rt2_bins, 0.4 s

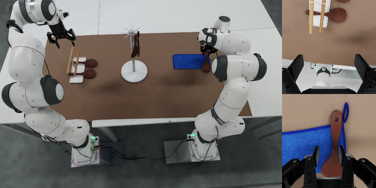R 615 -528 56, 2 1 -100, -18 -98 -1, 42. L 487 443 345, -20 -2 -98, 15 -99 -1, 88. Camera -240 -7 1156, 43 1 -90, -3 -100 -2

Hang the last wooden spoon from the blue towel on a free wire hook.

0 128 127 126 128 128 128 132 128 128 128 128 128 128 0
